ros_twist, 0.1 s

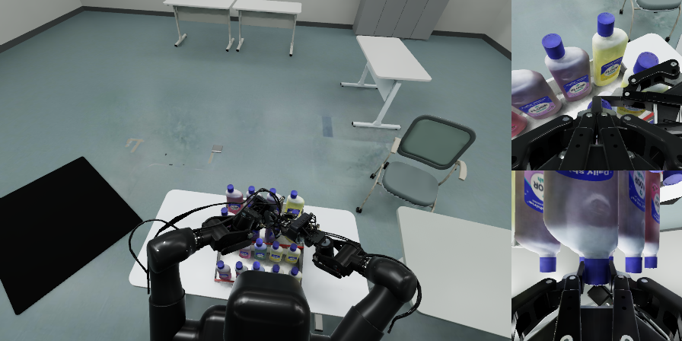R 464 -43 335, 62 69 -37, -74 67 0, 30. L 465 -36 361, 61 -38 -70, -53 -85 0, 0. Camera -42 8 1223, 65 4 -76, 9 -100 3

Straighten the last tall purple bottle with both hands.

right_twist: {linear: {x: 0.004, y: 0.001, z: 0.008}, angular: {x: -0.01, y: 0.02, z: -0.39}}
right_gripper: {position: 0.011}
left_twist: {linear: {x: 0.007, y: -0.001, z: 0.018}, angular: {x: -0.01, y: 0.01, z: -0.38}}
left_gripper: {position: 0.000}
